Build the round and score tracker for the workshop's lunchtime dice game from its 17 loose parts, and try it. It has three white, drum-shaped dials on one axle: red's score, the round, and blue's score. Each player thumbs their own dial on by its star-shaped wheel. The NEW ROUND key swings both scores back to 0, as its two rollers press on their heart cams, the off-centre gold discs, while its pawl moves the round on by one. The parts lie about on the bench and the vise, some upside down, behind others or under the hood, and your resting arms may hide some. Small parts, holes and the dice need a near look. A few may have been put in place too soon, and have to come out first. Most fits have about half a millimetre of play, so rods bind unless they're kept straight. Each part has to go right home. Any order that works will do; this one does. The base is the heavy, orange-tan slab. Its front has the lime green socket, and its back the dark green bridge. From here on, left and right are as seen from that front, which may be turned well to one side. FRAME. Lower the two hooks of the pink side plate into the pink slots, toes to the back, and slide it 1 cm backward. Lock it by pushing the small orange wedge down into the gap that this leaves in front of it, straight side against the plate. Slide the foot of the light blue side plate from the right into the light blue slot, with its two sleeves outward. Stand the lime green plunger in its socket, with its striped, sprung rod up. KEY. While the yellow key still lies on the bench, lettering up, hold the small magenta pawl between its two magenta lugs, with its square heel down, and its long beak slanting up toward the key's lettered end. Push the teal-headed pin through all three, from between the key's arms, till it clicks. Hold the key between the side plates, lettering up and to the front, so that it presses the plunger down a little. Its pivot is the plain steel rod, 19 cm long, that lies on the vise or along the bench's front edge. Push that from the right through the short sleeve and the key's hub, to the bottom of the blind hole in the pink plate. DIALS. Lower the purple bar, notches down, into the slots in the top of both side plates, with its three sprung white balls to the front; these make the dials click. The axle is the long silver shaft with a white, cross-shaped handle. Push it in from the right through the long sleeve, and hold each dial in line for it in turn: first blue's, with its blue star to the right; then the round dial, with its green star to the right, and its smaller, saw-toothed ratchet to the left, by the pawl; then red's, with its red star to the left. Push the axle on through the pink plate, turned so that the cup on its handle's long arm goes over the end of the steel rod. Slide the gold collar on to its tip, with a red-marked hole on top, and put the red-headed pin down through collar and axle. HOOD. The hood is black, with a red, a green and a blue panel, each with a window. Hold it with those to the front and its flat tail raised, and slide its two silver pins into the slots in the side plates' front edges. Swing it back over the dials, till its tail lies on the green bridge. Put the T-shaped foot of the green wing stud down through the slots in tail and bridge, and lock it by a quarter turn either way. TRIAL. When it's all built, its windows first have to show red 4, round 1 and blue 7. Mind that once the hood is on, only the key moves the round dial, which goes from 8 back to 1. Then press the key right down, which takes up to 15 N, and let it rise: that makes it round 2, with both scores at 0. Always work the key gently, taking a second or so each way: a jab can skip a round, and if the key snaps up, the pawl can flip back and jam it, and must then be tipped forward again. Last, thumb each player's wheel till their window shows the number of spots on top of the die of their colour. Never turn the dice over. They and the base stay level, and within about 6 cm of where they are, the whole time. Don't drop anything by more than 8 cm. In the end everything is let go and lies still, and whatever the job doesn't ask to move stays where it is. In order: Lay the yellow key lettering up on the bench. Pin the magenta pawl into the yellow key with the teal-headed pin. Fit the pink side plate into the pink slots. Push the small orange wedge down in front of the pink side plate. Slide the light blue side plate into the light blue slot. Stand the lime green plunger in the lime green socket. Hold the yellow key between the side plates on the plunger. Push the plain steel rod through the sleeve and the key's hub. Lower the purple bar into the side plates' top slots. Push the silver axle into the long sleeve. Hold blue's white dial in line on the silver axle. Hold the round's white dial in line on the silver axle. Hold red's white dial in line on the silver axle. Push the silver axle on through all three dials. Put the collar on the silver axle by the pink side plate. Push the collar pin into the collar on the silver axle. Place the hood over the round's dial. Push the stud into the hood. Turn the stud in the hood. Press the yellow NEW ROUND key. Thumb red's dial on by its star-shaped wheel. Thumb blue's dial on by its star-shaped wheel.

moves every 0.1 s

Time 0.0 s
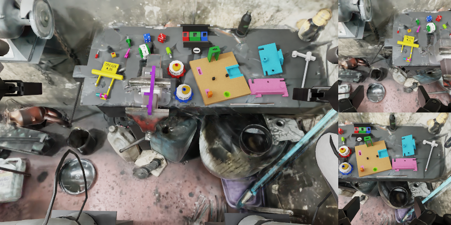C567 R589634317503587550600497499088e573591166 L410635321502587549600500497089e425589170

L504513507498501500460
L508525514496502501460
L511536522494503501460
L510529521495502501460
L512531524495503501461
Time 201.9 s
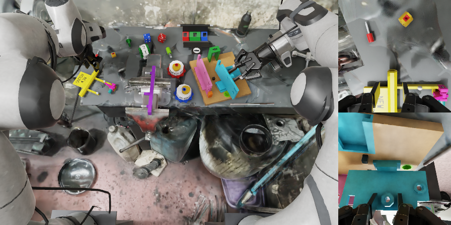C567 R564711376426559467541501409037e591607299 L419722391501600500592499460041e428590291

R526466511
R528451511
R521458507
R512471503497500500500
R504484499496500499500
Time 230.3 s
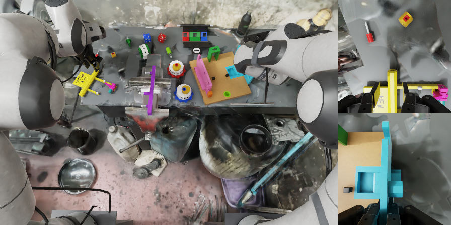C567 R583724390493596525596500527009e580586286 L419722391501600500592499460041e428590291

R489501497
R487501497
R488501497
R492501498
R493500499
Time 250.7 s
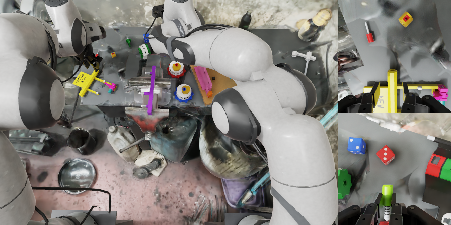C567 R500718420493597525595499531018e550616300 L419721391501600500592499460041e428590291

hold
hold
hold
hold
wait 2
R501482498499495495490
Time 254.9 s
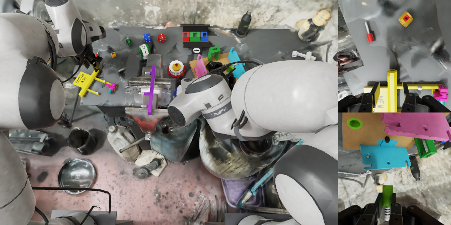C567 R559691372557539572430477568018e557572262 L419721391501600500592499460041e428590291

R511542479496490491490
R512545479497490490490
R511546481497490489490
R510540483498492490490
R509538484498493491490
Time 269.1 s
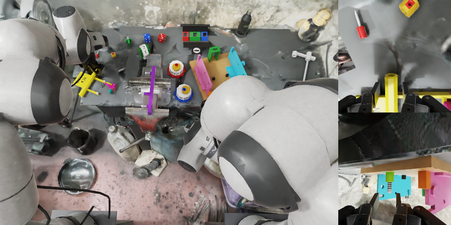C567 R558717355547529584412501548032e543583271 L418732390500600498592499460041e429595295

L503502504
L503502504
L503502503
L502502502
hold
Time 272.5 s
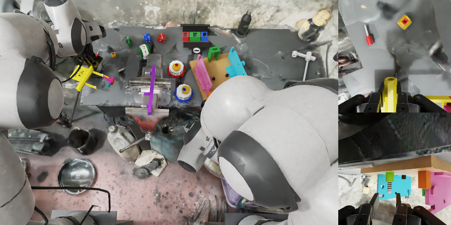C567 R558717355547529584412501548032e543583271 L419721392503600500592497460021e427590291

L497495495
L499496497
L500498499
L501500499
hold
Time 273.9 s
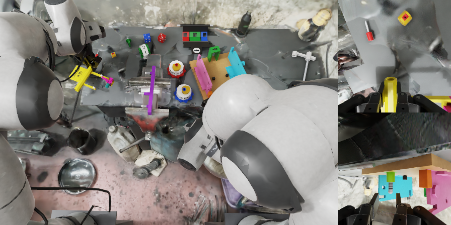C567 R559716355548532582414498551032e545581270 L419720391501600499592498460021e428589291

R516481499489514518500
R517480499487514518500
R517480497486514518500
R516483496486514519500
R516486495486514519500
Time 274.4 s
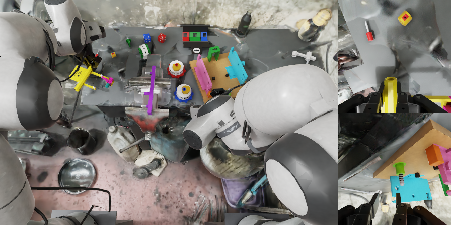C567 R566711356552553567427487567032e558572264 L419720391501600499592498460021e428589291

R516489496487513519500
R515491498487513519500
R515493499487512519500
R514494500488511519500
R513496501488511519500
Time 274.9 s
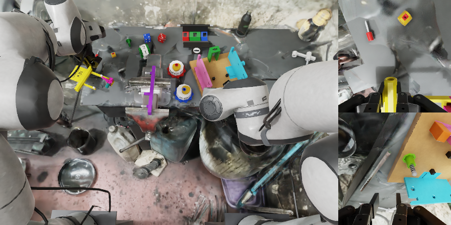C567 R574709354548574547446483582032e567569259 L419720391501600499592498460021e428589291

R513498501488511520500
R513500502488511520500
R514502504489511520500
R515504504489511520500
R514506505489511520500
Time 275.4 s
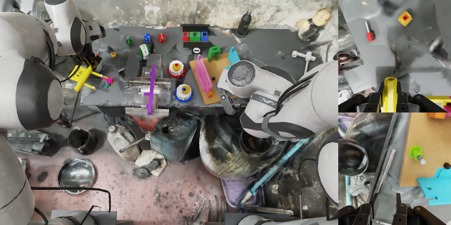C567 R581711353535590526467485593032e572568259 L419720391501600499592498460021e428589291

R514509506490511520500
R513513507490511520500
R511517508491510519500
R509518509492509517500
R506517509493507514500
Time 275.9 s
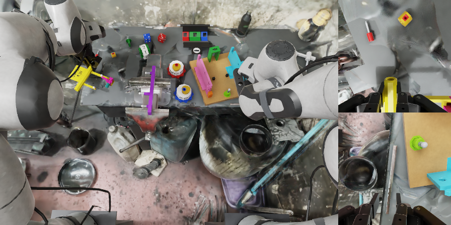C567 R587714352515598511488491599032e575569262 L419720391501600499592498460021e428589291

R504516509493505511500
R502514507494504509500
R500512507494503509500
R500511506494503508500
R501510506494502508500
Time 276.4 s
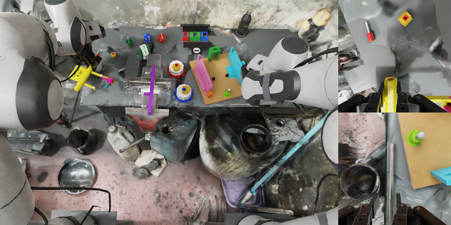C567 R589718352505600504497496600032e578572267 L419720391501600499592498460021e428589291

R500509506495502507500
R499507506497500506500
R497505506498499504500
R496503505498498503500
R495501505498498503500
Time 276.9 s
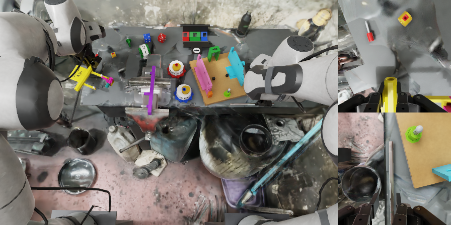C567 R590720353502600502500498600032e579573269 L419720391501600499592498460021e428589291

R495501505499498503500
R495501505499498503500
R497501504
R499501502
R500501501
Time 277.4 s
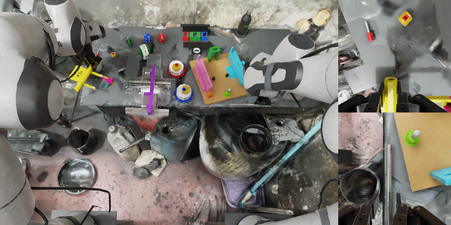C567 R589720354499600501498499600032e579574270 L419720391501600499592498460021e428589291

hold
hold
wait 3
R500504500
R500509500
R500513500
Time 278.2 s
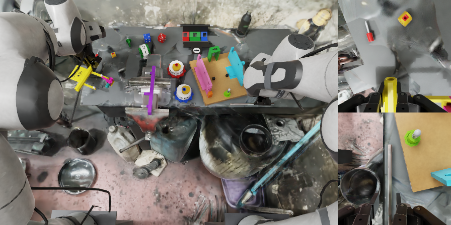C567 R589721354499600500498500600032e579574271 L419720391501600499592498460021e428589291

R500517501
R500518503
R500518505
R501514506
R501512506
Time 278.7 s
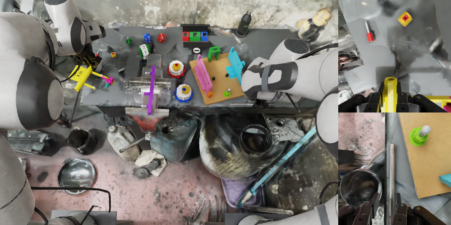C567 R589727352499600498498502600032e580576274 L419720391501600499592498460021e428589291

R501511506
R501510506503501499500
R501511506503501499500
R501511506
R501511506
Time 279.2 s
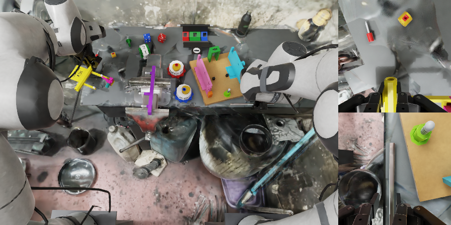C567 R589730352499600498498502600032e580578276 L419720391501600499592498460021e428589291

R501508506
R501506506
R501503506503501499500
R501502506503501499500
R500502506503501499500
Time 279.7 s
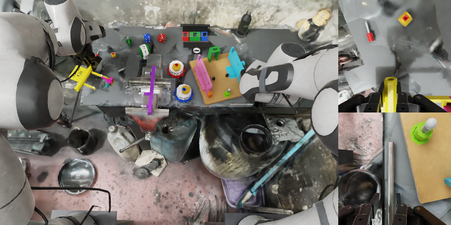C567 R589731353499600498498502600032e580579277 L419720391501600499592498460021e427589291

R500502505503501499500
R500502504
R500502502
hold
hold
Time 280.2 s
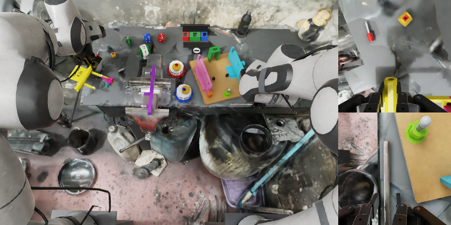C567 R589732354499600501499499600032e580579278 L419720391501600499592498460021e427589291

hold
hold
R500499498
R500499498
R500499498
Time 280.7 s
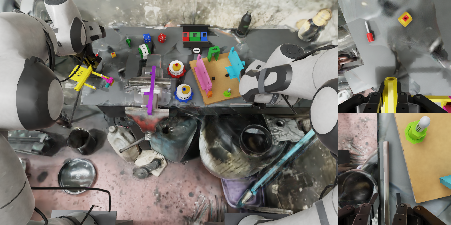C567 R589732354499600501499499600032e580579278 L419720391501600499592498460021e427589291

R500499498
R500499498
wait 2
R501498500
R501498500
R501498500
R501498500
R501498500
R501498500
hold
R501499499500500500468
R500500499500500500468
R500500498499500500471
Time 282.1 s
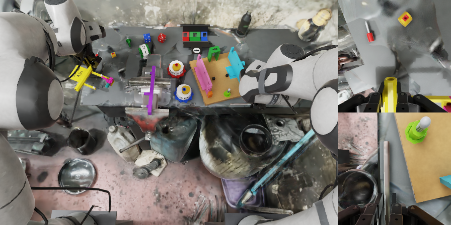C567 R589732354500600501499499600014e580579278 L419720391501600499592498460021e427589291

R500500499499500500482
R500500499500500500490
R500500499500500500490
R500500499500500500490
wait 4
R500496500
R500492500
R500482501
R500471501
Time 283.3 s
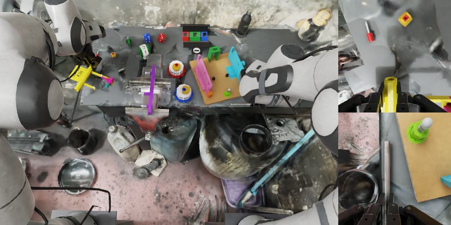C567 R589730354500600501499499600010e580578276 L419720391501600499592498460021e427589291

R500463501
R500458500
R500467499
R500478498
R500489497
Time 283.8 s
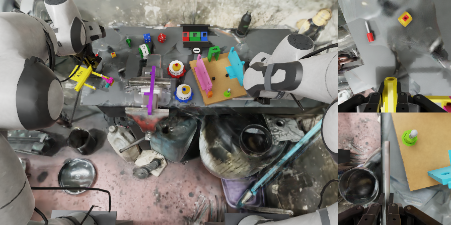C567 R589720355500600502499498600010e579574270 L419720391501600499592498460021e427589291

R500496497
R500498499
hold
R500498502
R500498503
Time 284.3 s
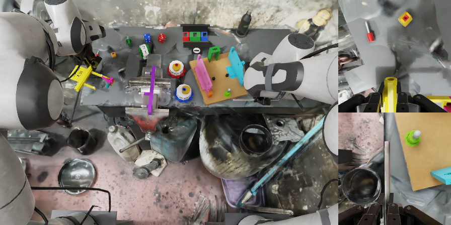C567 R589719353500600501499499600010e579573269 L419720391501600499592498460021e427589291

R500498503
R500499503
R500500502
R499500502
hold
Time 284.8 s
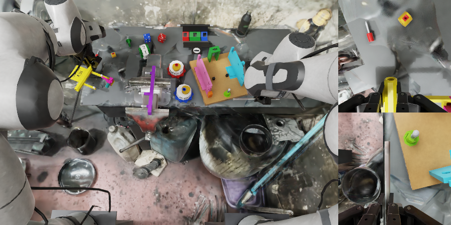C567 R589719354500600501499499600010e579573269 L419720391501600499592498460021e427589291

hold
hold
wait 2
R503500511504496502490
R506498522508493505490
R508496530511490506490
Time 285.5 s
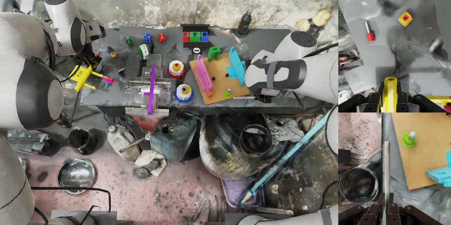C567 R590718356498600504496496600010e581573269 L419720391501600499592498460021e427589291

R510496534513490507490
R511496536514490506490
R511495537515490505490
R512493537516491504490
R513491537516492504490
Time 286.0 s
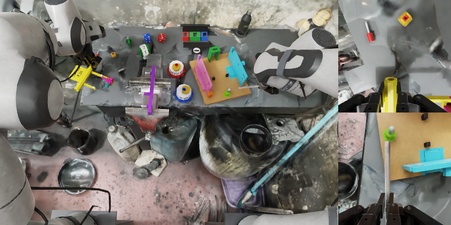C567 R594713367490598518486481597010e585574269 L419720391501600499592498460021e427589291

R514490533515493503490
R514490530514494502490
R514490527513495501490
R514490525512496500490
R516487526513496500490
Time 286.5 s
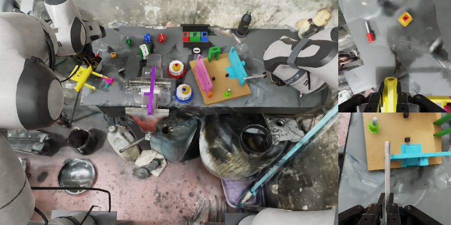C567 R598707376485594531481467592010e589574268 L419720391501600499592498460021e427589291

R518484527514496500490
R524478530516496499490
R530472532518496498490
R527462528515496495490
R522454522512496493490
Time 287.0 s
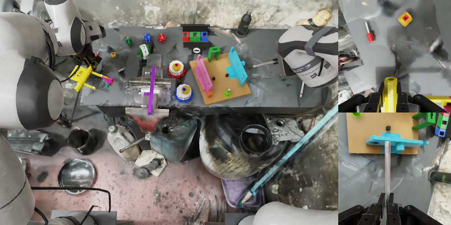C567 R606696386484588545476452584010e593573266 L419720391501600499592498460021e427589291

R519478514507497492490
R517504506503498491490
R516522501501499492490e512509511
R513539500500501495490e521516518
R508549500
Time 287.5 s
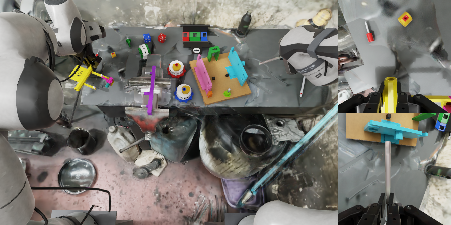C567 R611696387489588547470452583010e595574266 L419720391501600499592498460021e427589291

R504549501501502500490
R499548501502502502490
R496542502502502503490
R496536502503502502490
R498530502503501501490
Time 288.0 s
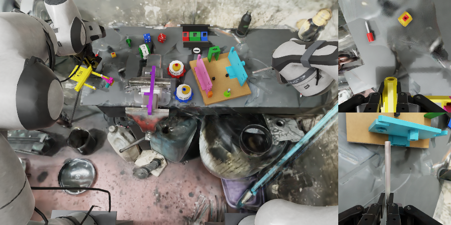C567 R609710386486588546474452584010e602581272 L419720391501600499592498460021e427589291

R499525502503501501490e521518510
R499521502e519516508
R500518502
R500516501502502501490
R498515501502503501490
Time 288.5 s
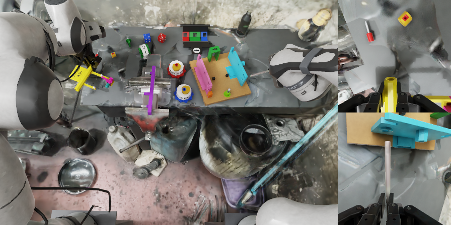C567 R608716386484587546474451583010e607585274 L419720391501600499592498460021e427589291

R498514501502503501490
R498514501502502500490
R499512501502502500490
R500510501502502500490
R501507502502502499490
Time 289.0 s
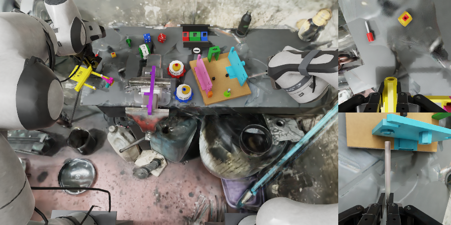C567 R607719386483587546475451584010e609586275 L419720391501600499592498460021e427589291

R502506502502502499490
R502505502503502499490
R502505502503502499490
R501506501
R500505499
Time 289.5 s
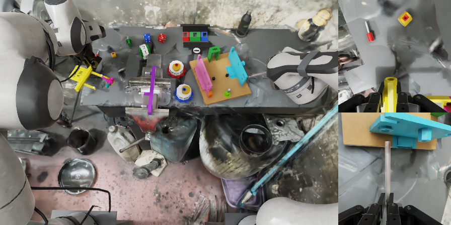C567 R607720387485586548477449583010e610587276 L419720391501600499592498460021e427589291

R500503498
hold
R500499498
R500498499
R501498499
R501498499
R501499499
R501499499
R500499499
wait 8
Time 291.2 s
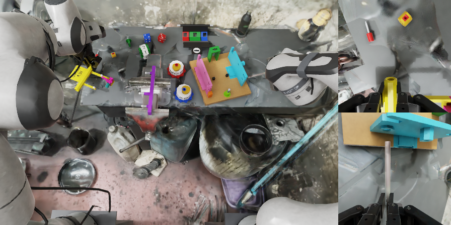C567 R607720386485586549476449583010e610588276 L419720391501600499592498460021e428589290

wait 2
L503479499499492501490
L506459499498484501490
L513442498498477502490
L519432496498474503490
L528433492498473504490
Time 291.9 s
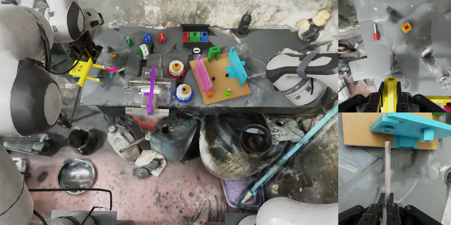C567 R607720386485586549476449583010e610588276 L423706392503600497598497479021e429585287

L534438489498473505490
L539447488498472506490
L540453488498472506490
L539462489498475506490
L536469490498477507490
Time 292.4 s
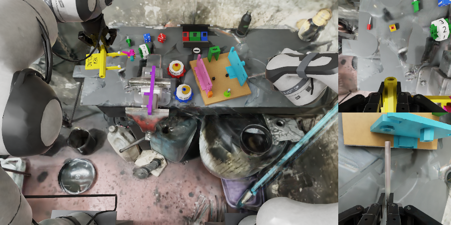C567 R607720386485586549476449583010e610588276 L441687388503600494599498511021e433579279

L529475492499480507490
L529479493499481507490
L531481493499481506490
L534481493499480506490
L523485496500485506490
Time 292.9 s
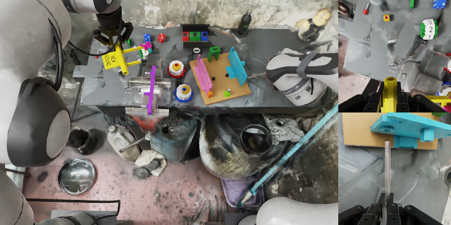C567 R607720386485586549476449583010e610588276 L456680385502600490595501532021e437578277

L525486496500486506490
L528488496500484505490
L534487496500482505490
L527491498501486505490
L531493498501486505490
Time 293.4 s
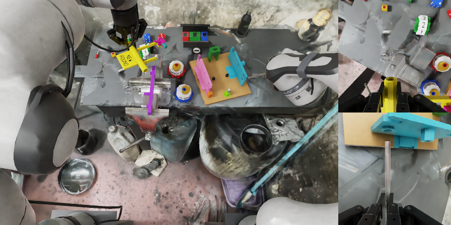C567 R607720386485586548476449583010e610588276 L468675382501599489588504547021e441578276

L534495498500485504490
L540496498500483504490
L532498501500486504490
L536500501500485504490
L539501501500484503490
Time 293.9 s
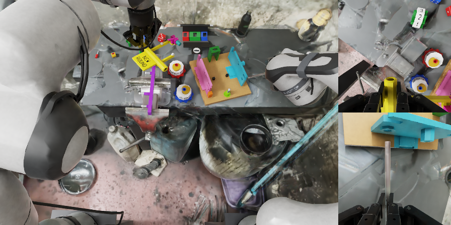C567 R607720386485586548476449583010e610588276 L480673379500599488579508560021e445580276

L545502500500482503490
L535502502500486503490
L537504502500485503490
L540505502500483503490
L545506501500481503490
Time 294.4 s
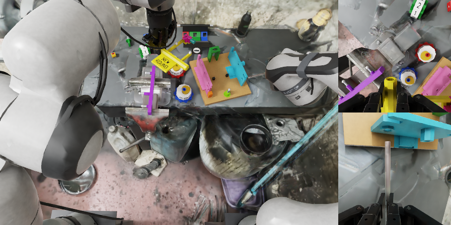C567 R607720386485586548476449583010e610588276 L494672377501599486568510573021e450583277

L536506502500485503490
L538508502500485503490
L540509502500483503490
L545510502500481503490
L536509503501485503490
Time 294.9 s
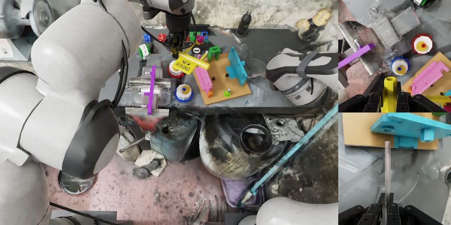C567 R607720386485586548477449583010e610588276 L509674374502599484554513583021e455587279

L537512503501485503490
L539514502501483503490
L542515501500481503490
L546519501500480503490
L548522501500479504490
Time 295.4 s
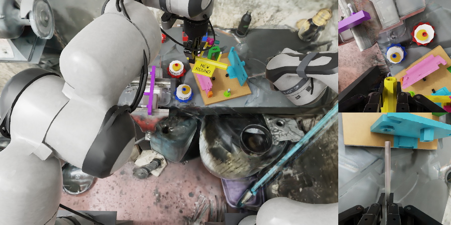C567 R607720386485586548477449583010e610588276 L523678372503598482537515592021e461593281

L543522502500480504490
L542526503500479504490
L542528503500477503490
L535526504501480503490
L534530504501479503490
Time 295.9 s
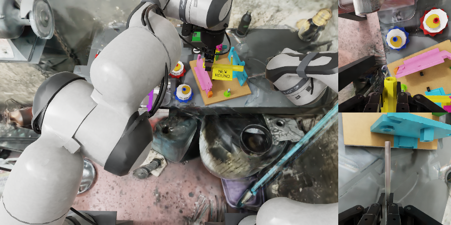C567 R607720386485586548477449583010e610588276 L536686369505598480515519597021e467602284

L533534505501477504490
L527529506502481503490
L524531508502482503490
L521530509503482502490
L518527510504484502490
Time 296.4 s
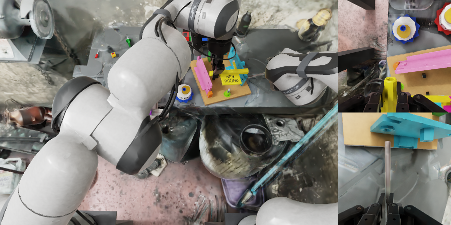C567 R607720386485586548477449583010e610588276 L543696367506597478494523597021e471610286

L515526510504485502490
L513523510504487502490
L511521510504488501490
L510517510504490501490
L509516510504491501490
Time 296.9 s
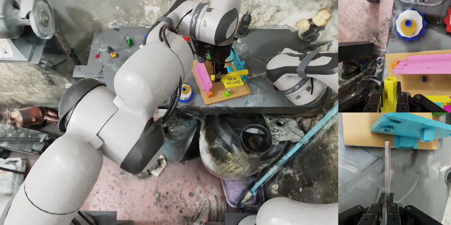C567 R607720386485586548477449583010e610588276 L546702367507597477483524596021e472613287

L508515510505492502490
L507515510505492502490
L507516510505492502490
L507515509505492501490
L506512509505494501490
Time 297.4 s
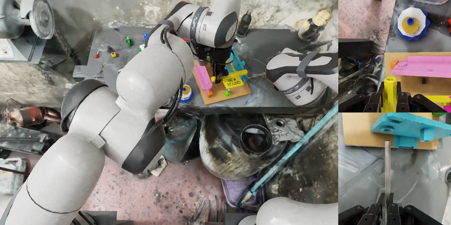C567 R607720386485586548477449583010e610588276 L547705367508597477478524595021e473614287

L505510509504495501490
L504508508504496501490
L504507508504496501490
L504507508505496502490
L503507507504497502490
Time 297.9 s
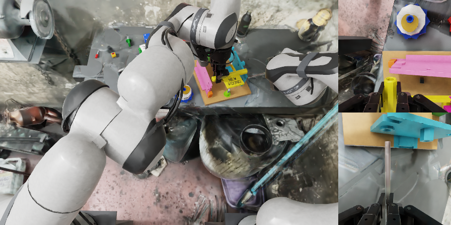C567 R607720386485586548477449583010e610588276 L547706369508597479476522594021e473615287

L502505504503498502490
L500503503
L499501502
L498499502
L498499501
